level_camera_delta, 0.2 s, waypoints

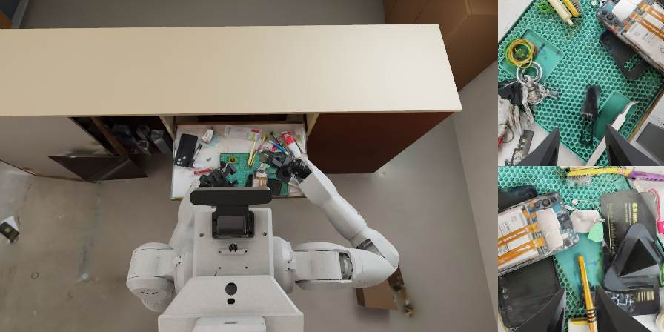R 137 1327 429, -37 90 25, 46 -6 89, 24. L -103 1319 381, 38 86 33, 61 3 -79, 38. Camera 1404, 0 95 32, 100 0 0

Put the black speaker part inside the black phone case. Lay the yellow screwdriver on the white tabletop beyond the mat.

R501511506492484491499 L511519504494512506501
